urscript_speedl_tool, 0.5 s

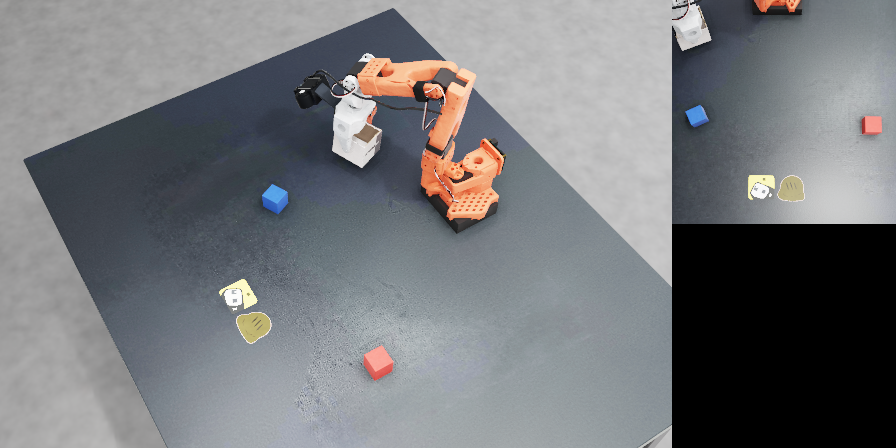R 24 993 889, -7 100 2, -58 -2 -82, 52. Camera 1049, 0 81 59, 100 0 0

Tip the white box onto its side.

speedl(in_tool([-0.025, 0.005, -0.016, -0.06, -0.55, -0.02]), a=5)
rq_move(230)
